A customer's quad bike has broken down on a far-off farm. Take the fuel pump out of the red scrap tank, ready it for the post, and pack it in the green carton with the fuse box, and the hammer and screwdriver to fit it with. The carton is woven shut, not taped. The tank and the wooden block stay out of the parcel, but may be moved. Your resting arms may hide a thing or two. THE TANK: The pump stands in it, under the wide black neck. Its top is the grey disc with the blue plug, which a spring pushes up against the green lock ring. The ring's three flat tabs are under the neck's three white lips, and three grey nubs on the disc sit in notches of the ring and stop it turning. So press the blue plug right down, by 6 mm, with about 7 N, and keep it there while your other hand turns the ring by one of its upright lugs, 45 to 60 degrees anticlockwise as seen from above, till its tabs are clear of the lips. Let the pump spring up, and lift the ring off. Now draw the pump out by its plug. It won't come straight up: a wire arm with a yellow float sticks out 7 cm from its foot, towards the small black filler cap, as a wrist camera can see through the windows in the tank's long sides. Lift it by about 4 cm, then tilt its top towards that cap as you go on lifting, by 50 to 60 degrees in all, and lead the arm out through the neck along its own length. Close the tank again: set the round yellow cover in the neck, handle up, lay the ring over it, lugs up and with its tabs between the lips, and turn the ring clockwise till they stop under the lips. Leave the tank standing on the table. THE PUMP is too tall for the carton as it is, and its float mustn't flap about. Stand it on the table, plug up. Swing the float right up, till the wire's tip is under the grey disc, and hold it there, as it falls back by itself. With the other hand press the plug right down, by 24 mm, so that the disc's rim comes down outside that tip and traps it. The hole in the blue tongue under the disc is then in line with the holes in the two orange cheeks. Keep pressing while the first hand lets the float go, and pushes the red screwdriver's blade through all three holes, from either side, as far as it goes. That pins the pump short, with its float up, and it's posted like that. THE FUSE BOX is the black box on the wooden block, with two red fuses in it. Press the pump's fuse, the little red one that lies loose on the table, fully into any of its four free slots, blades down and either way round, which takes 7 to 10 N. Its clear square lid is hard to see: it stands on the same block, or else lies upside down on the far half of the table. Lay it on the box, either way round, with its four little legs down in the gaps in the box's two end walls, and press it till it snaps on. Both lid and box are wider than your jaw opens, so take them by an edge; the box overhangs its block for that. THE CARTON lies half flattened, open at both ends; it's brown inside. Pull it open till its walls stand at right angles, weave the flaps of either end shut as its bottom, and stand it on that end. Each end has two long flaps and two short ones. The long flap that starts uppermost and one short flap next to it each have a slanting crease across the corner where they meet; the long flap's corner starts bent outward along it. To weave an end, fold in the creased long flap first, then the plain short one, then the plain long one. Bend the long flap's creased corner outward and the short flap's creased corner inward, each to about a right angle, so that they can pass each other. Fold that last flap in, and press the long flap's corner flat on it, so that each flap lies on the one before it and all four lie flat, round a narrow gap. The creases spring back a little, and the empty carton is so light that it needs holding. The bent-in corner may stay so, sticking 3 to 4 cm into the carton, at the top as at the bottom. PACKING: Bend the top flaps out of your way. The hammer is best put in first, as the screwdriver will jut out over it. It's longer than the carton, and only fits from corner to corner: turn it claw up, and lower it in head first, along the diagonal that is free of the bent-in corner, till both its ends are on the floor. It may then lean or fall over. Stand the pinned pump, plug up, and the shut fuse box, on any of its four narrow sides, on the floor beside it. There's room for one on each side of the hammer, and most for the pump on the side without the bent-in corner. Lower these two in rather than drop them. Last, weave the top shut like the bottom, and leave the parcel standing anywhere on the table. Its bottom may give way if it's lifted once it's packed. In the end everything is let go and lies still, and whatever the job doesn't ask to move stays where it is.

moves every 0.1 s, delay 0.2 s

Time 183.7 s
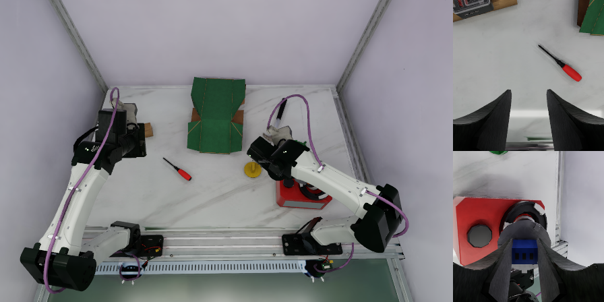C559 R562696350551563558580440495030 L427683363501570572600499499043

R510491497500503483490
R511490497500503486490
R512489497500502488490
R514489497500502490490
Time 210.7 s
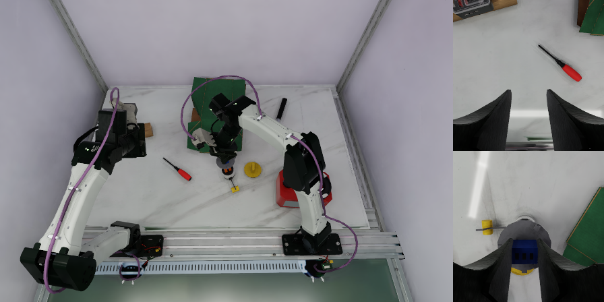C559 R494709364454586476469509595030 L427683363501570572600499499043

R478496506502499512490
R478497506502499512490
R478498506502499512490
R478500507502499512490
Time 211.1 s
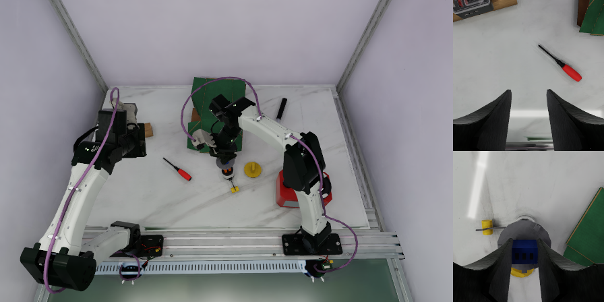C559 R494711364454586476469509595030 L427683363501570572600499499043

R478501506502499512490
R478501506502499512490
R478500506502499512490
R478498507502499512490
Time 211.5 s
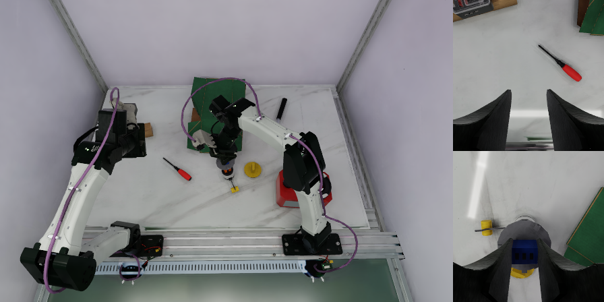C559 R494712364455586476469510595030 L427683363501570572600499499043

R478496507502499513490
R478496507502499513490
R478496506502499512490
R477495506503499513490
R477495506502499513490
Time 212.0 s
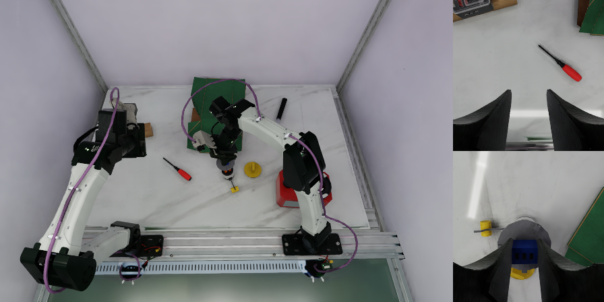C559 R494713364455586476469510595030 L427683363501570572600499499043

R478495506502499513490
R477494506502499512490
R477494506502499512490
R477494506502499512490
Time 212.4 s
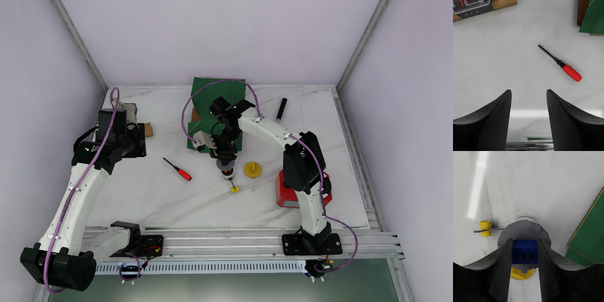C559 R494713364454586476469510595030 L427683363501570572600499499043

R478495507502499512490
R478494507502499512490
R478494507502499512490
R477494507502499512490
R477494506502499512490
R477494507502499512490
R478494507502499512490
R478494507502499512490
R478495507502499512490
R477495507502499512490
R478494507502499512490
R477494507502499512490
R478495507502499512490
R477494507502499512490
R482496506502499510490
R486497505501499508490
R490498504501500506514
R493499502501500504500
R497501501500500502516
R500502501500500500505
R499491502
R497479503
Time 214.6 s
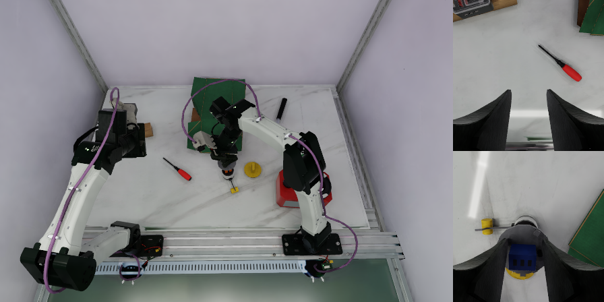C559 R495713364455586476469510594044 L427683363501570572600499499043

R496466507503503501500
R494456510504507501500
R504446511506522495500
R514440511506538488500
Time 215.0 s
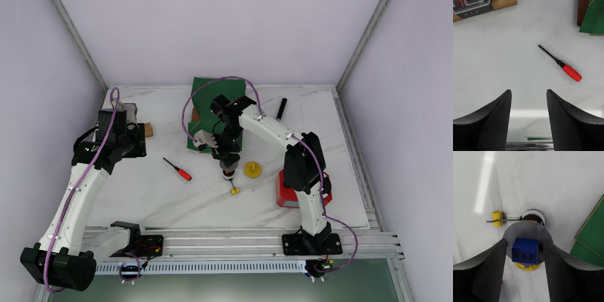C559 R497708362458587474469513594046 L427683363501570572600499499043

R523450511507551486495
R527458511510560486495
R528477510512564490494
R527489511515567494500
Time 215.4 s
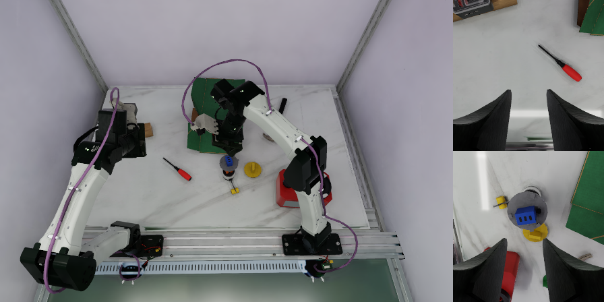C559 R503693365465593491500510600043 L427683363501570572600499499043

R525505514519568500495
R519514522524568506500
R513525527529567512500
R508531532532565516500
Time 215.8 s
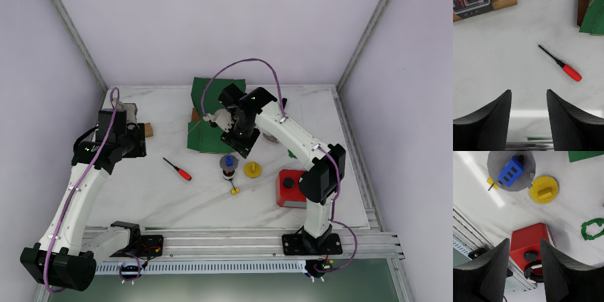C559 R517693362485598514555496584038 L427683363501570572600499499043

R502539535534560520500
R498544537535555522500
R494547538535549524500
R492547539535544524500
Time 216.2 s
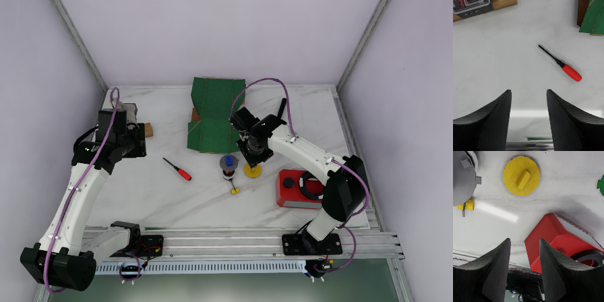C559 R528708360502593536590482541036 L427683363501570572600499499043

R485524539531532522500
R478502538526521520500
R473484537522512517500
R476482531518508514500
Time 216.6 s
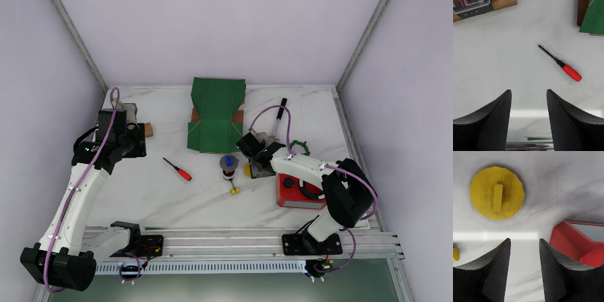C559 R534727361512586549599484504036 L427683363501570572600499499043

R481485524514505511500
R483486521513504510500
R484487519512504509500
R484487519511504509500
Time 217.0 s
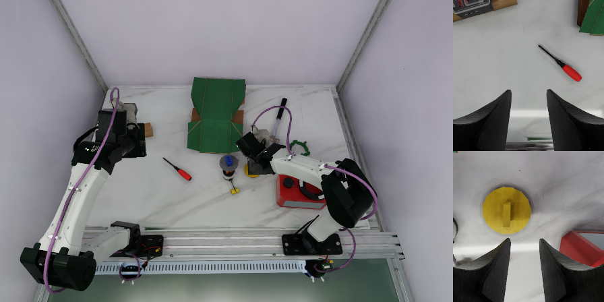C559 R532726365510583555599489497036 L427683363501570572600499499043

R485487518511503508500
R485488518511503508500
R485488518511503508500
R485488518511503508500
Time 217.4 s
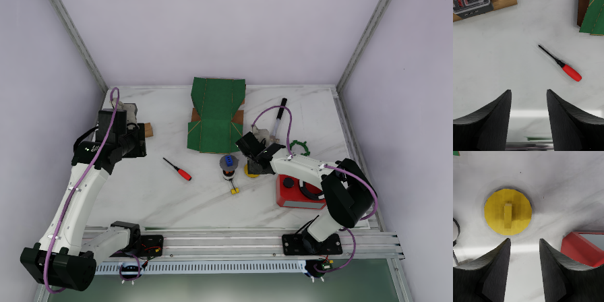C559 R531726365510582556599490497036 L427683363501570572600499499043

R485488518511503508500
R485488517511503508500
R486488516510503508500
R488490514508502507500
R490491512507502506500
R491492511506501506500
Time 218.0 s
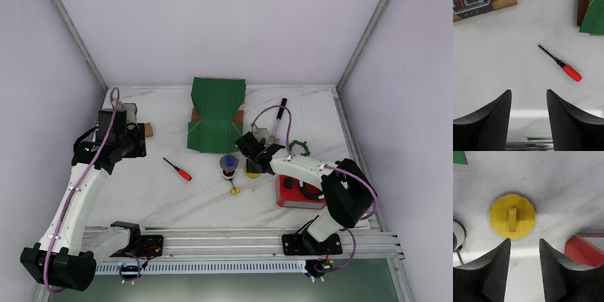C559 R530725367509580559600492495036 L427683363501570572600499499043

R491492511506501505500
R491492511506501505500
R491492511506501505500
R491492511506501505500
R491492511506501505500
R491492511506501505500
R491492510506501505500
R493494508504501504500
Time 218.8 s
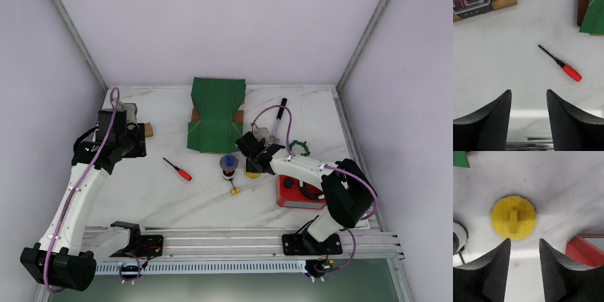C559 R529725367509580560600493494036 L427683363501570572600499499043

R495495505503500503500
R497497503
R498498502
R498498502
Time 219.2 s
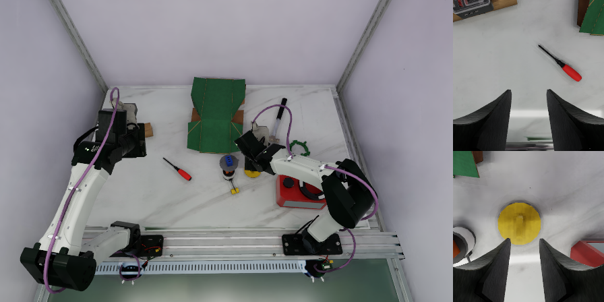C559 R528723369507578562600496493036 L427683363501570572600499499043

R498507505
R497515508
R498519509
R499525507499500499500
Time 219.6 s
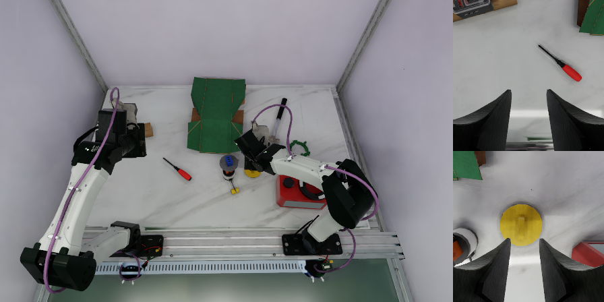C559 R527723370506577564600498493036 L427683363501570572600499499043

R500527504498500498500
R501525504498500498500
R502521504
R503520503
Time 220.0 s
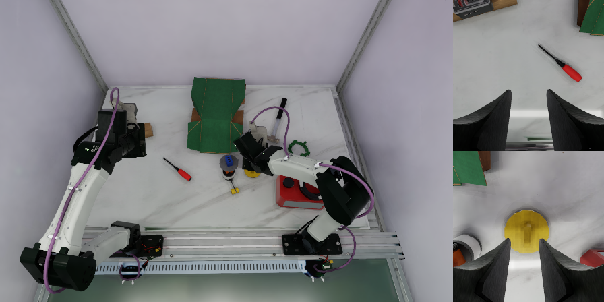C559 R526727372505576565600499493036 L427683363501570572600499499043

R504520502498500498500
R505521501497500498500
R505521500497500497500
R505518500497500497500
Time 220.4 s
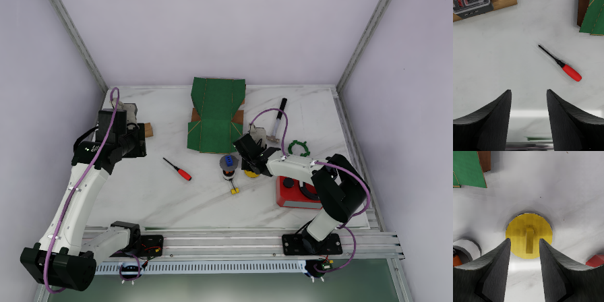C559 R525729373505576565600500493036 L427683363501570572600499499043

R504516499497500498500
R505514499497500498500
R505513498497500498500
R505513498497500497500
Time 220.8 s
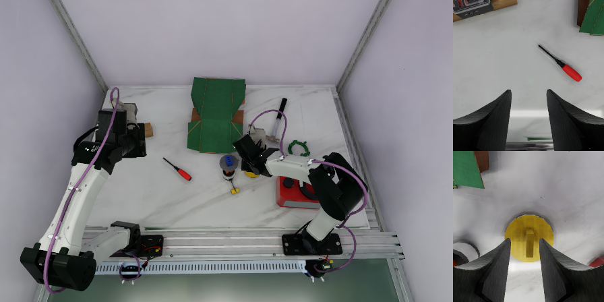C559 R525731373505576565600500493036 L427683363501570572600499499043

R505513498497500497500
R505513498497500497500
R505513498497500497500
R505513498497500497500
R505513498497500497500
R505512498497500498500
R505507499
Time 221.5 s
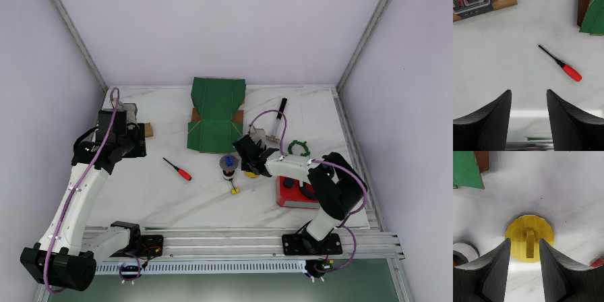C559 R525732373505576565600500493036 L427683363501570572600499499043

R503502500
hold
hold
hold
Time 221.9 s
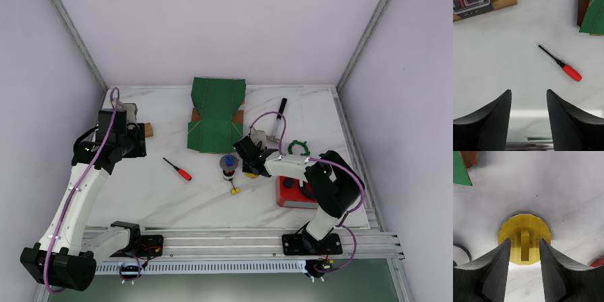C559 R527734373507577563600498492036 L427683363501570572600499499043

hold
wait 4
R498499500500499500464
R498499500500499500464
R498499500500499500477
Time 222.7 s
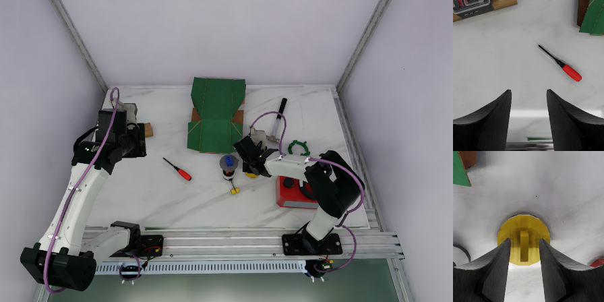C559 R527734373507577563600497492030 L427683363501570572600499499043

R499500499499499500492
R499500499499499500492
R499500499499499500492
hold
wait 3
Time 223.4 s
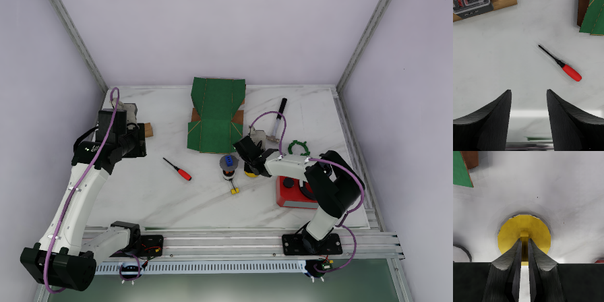C559 R527734373506577564600498493009 L427683363501570572600499499043

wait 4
R501485499
R503469499499500499492
R512450494499501500492
R519433493
R533422487504502503492
R544420479504503503492
R556430470503502501492
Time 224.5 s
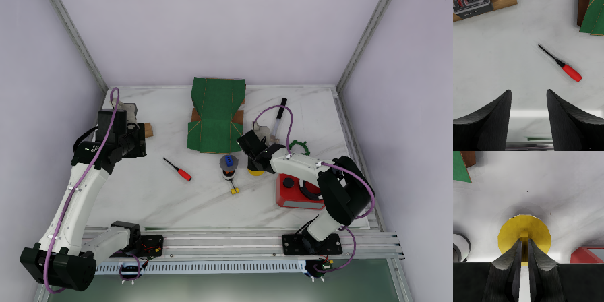C559 R530724371507578562600497493009 L427683363501570572600499499043

R563438464502502500492
R569452460504501499492
R572462456505500498492
R572482455506499495492
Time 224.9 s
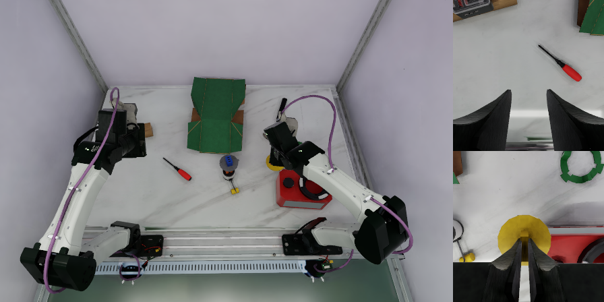C559 R548702364506574567599503487009 L427683363501570572600499499043

R570502453505498493492
R555523461502496492492
R541532471502493492492
R517532486501490494492
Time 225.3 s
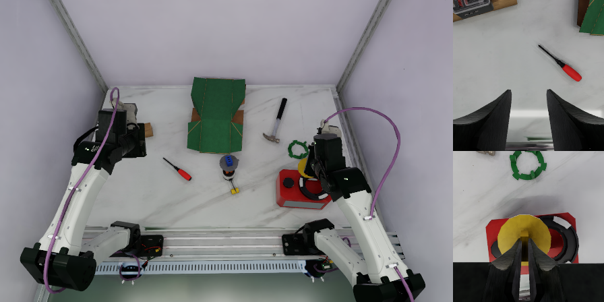C559 R573694351514566574598503479009 L427683363501570572600499499043

R503528498501489497492
R495513508503490498492
R494501512505492499492
R496493512506496499492
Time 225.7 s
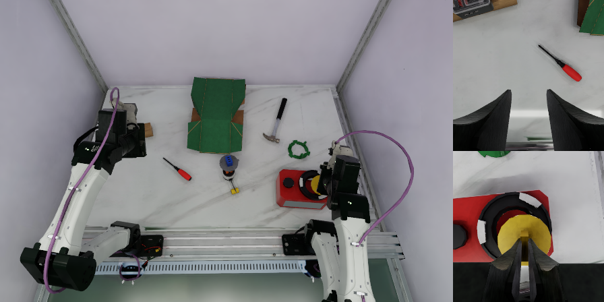C559 R582705342516568572598498481009 L427683363501570572600499499043

R498491511506497500492
R498493509505498500492
R499493509505499500492
R498493509505499500492
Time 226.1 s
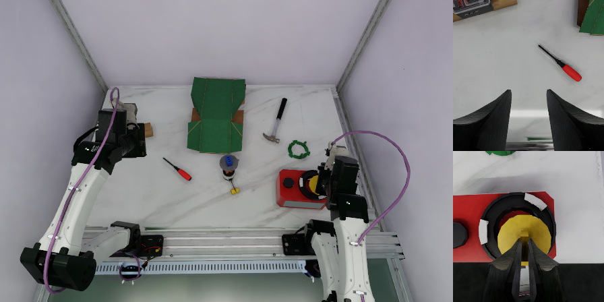C559 R581706343513567573599497485009 L427683363501570572600499499043

R499493509505499500492
R499494508504499500492
R499494508504500500492
R498494508504499500492
R499493508504499500492
R500494508504500500492
R500494508504500500492
R499494508504499500492
R499494508504499501492
R499494508504499500492
R498494508504499500492
R499494508504499500492
R499494508504500500492
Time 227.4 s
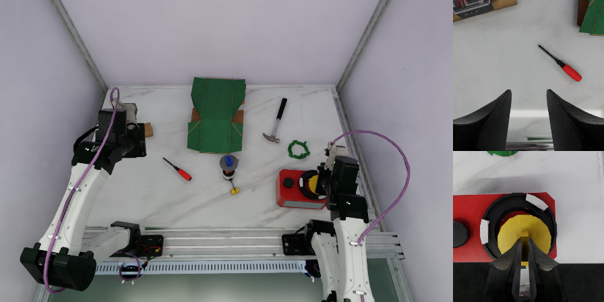C559 R581706343512567573599497486009 L427683363501570572600499499043

R500494508504500500492
R499494508504500500492
R500494508504500500492
R500494508504500500492
R500494508504500500492
R500494508504500500492
R500494508504500500492
R500494507504500500492
R500495506503500500492
R499495506503500501492
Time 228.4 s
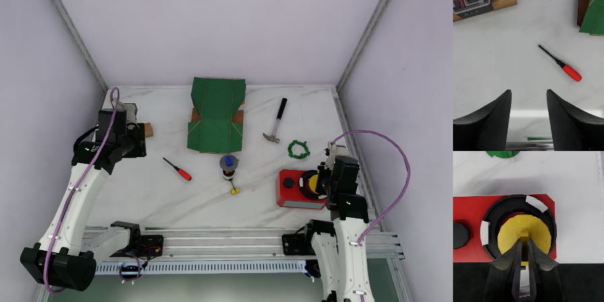C559 R581706344512566574599497486009 L427683363501570572600499499043

R499496506503500501492
R499495506503500500492
R499495506503500500492
R499496506
R500496506
R500496506
R500496505
R500496505
R500496505
R500496505
R499501506
R498505507
R498509507
R499511506
R501508505503502501492
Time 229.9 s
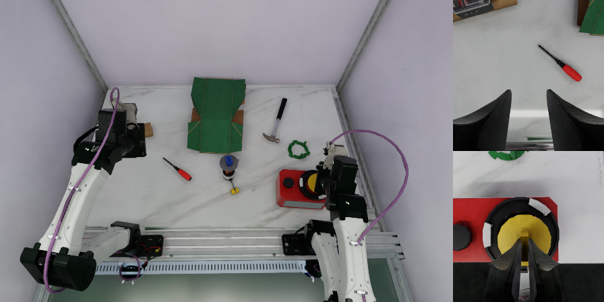C559 R580707344511566575599497488009 L427683363501570572600499499043

R501507505504502501492
R501507503503502501492
R500508502
R501507501
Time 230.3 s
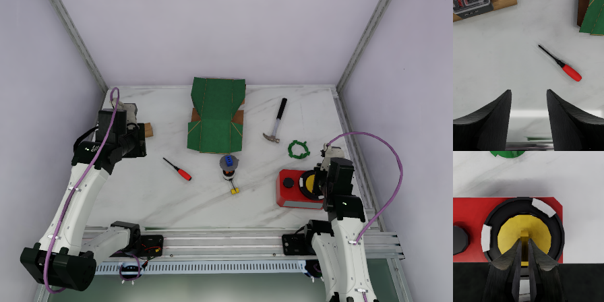C559 R579710345511565575599497488009 L427683363501570572600499499043

R501508500
R501508497
R500507494
R500506491
